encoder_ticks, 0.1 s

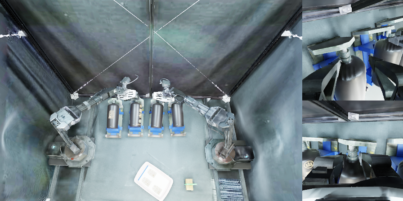R joints -42 21 -6 5 52 47, 331 -54 129, 19 32 -93, 4 -95 -32, 23. L joints 52 10 13 -30 39 -15, 334 104 154, 18 -56 -81, -16 -83 54, 47. Camera -227 -1 1260, 45 0 -89, 2 -100 1
1571,2290,1984,2110,2643,2584,23,2635,2166,2193,1709,2489,1875,47

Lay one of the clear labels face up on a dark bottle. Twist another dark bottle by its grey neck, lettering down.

1626,2392,1794,1967,2861,2699,12,2635,2190,2219,1688,2460,1904,48
